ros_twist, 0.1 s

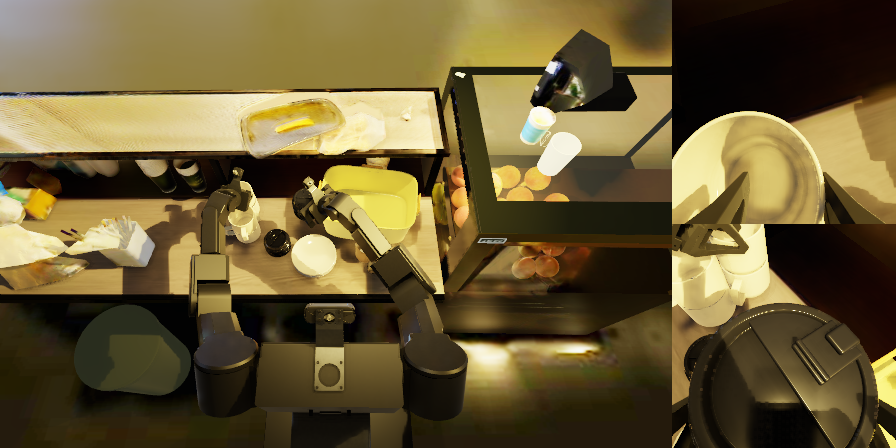R 562 85 205, 45 59 -68, 79 -61 -1, 92. L 653 324 132, 66 -19 -72, -31 -95 -3, 44. Camera -122 -27 1280, 50 2 -87, 1 -100 -2

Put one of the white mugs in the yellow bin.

right_twist: {linear: {x: 0.119, y: -0.260, z: -0.043}, angular: {x: -0.04, y: 0.03, z: -0.55}}
right_gripper: {position: 0.085}
left_twist: {linear: {x: 0.002, y: -0.001, z: 0.007}, angular: {x: 0.00, y: 0.00, z: 0.00}}
left_gripper: {position: 0.041}
